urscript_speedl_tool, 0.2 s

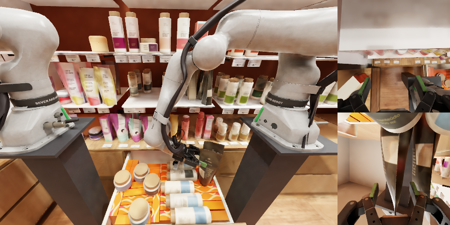R 195 500 430, 92 20 -33, 30 16 94, 68. L -700 -105 547, 0 87 49, 100 -2 4, 91. Camera 851, 1 46 89, 100 -1 0

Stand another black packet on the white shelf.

speedl(in_tool([-0.003, -0.003, 0.003, 0.00, 0.00, 0.00]), a=5) # right
rq_move(64) # right
speedl(in_tool([0.000, 0.000, 0.000, 0.00, 0.00, 0.00]), a=5) # left
rq_move(0) # left
